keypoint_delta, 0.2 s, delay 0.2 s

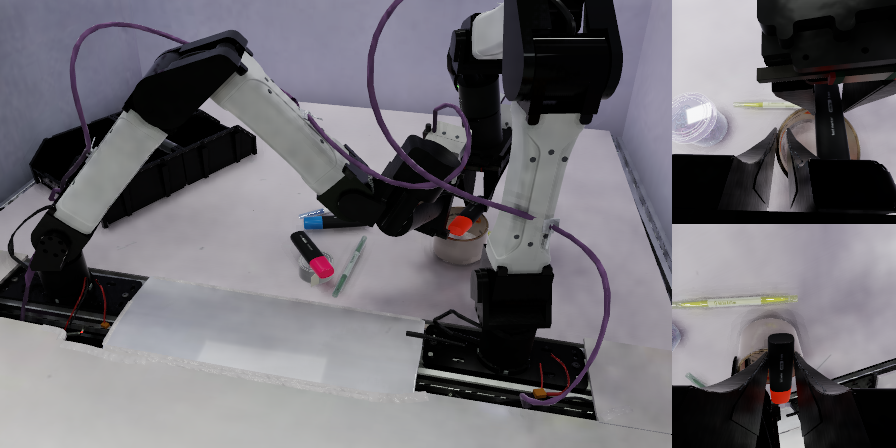R 226 492 782, 23 97 9, 83 -15 -54, 25. L 170 511 779, 53 29 80, 83 2 -55, 9. Camera 571, 0 57 82, 100 0 0

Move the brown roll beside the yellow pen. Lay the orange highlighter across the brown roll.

R500510501486502509515497490 L499511500494500505509500495
